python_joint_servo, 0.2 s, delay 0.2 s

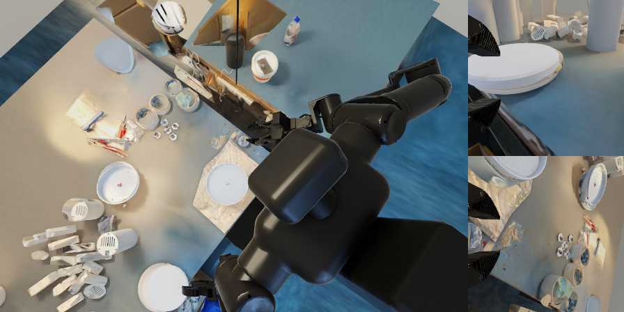R joints 50 -62 13 -133 -30 5 -13, 252 -163 137, 66 48 -57, 58 -81 0, 41. L joints 61 38 -14 -114 -8 42 57, 63 465 45, 64 61 -47, -34 -32 -88, 55. Camera 119 109 1140, 13 -16 -98, -78 -63 0
right.servo_j([0.874, -1.083, 0.220, -2.327, -0.522, 0.086, -0.230])
right.gripper.move(0.041)
left.servo_j([1.073, 0.660, -0.251, -1.982, -0.148, 0.729, 0.987])
left.gripper.move(0.055)

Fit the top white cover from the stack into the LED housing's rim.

right.gripper.move(0.042)
left.servo_j([1.029, 0.681, -0.228, -1.963, -0.134, 0.733, 0.953])
left.gripper.move(0.056)
